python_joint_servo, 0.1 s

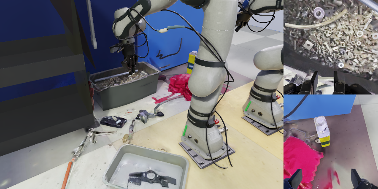R joints -2 -65 -8 -163 -7 127 -5, 347 -276 383, 47 -2 -88, 0 -100 2, 89. L joints 28 1 -10 -129 -3 121 -11, 458 363 200, -13 -9 -99, 50 -86 1, 32. Camera -510 787 724, 75 -38 -54, -45 -89 0
right.servo_j([-0.029, -1.132, -0.147, -2.854, -0.121, 2.217, -0.093])
right.gripper.move(0.089)
left.servo_j([0.490, 0.024, -0.167, -2.247, -0.045, 2.110, -0.189])
left.gripper.move(0.032)

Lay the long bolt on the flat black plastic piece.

left.servo_j([0.509, -0.029, -0.152, -2.291, -0.031, 2.109, -0.068])
left.gripper.move(0.000)
